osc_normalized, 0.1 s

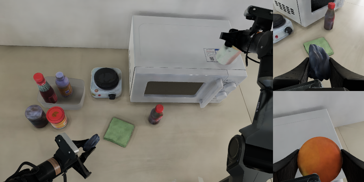R 462 -420 388, 70 -18 -69, -26 -96 -1, 68. L 188 77 140, 56 -65 -51, -76 -65 0, 28. Camera 0 -4 881, 48 -11 -87, -5 -99 10

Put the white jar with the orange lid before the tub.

[-0.058, 0.054, 0.009, -0.005, -0.010, 0.039, 0.44, 0.000, 0.000, 0.000, 0.000, 0.000, 0.000, 1.00]
